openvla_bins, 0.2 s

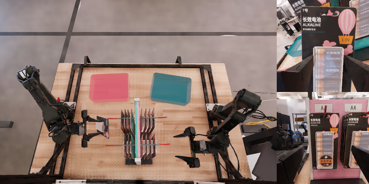R 176 250 766, -99 -7 -14, 0 -90 43, 79. L -192 176 841, 95 0 30, 2 100 -5, 50. Camera 1026, -1 -42 -91

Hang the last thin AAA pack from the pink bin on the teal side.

128 128 128 128 128 128 255 127 135 122 124 136 128 28
